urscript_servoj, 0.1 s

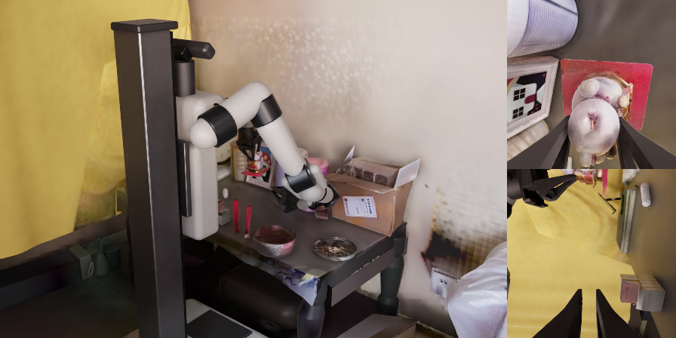R joints -21 19 -32 -61 73 56 -57, 435 32 136, 9 99 6, 1 6 -100, 11. L joints -53 40 -57 -77 -1 32 -52, 564 237 183, 23 -10 -97, -95 -24 -21, 37. Camera -1063 -1122 905, 72 60 -34, 64 -77 0
servoj([-0.3580, 0.3313, -0.5631, -1.0570, 1.2738, 0.9784, -0.9929]) # right
rq_move(223) # right
servoj([-0.9278, 0.7058, -0.9918, -1.3436, -0.0148, 0.5521, -0.9105]) # left
rq_move(149) # left

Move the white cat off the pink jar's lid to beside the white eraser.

rq_move(222) # right
servoj([-0.8682, 0.7025, -0.9774, -1.2744, -0.0616, 0.4348, -0.8818]) # left
rq_move(255) # left
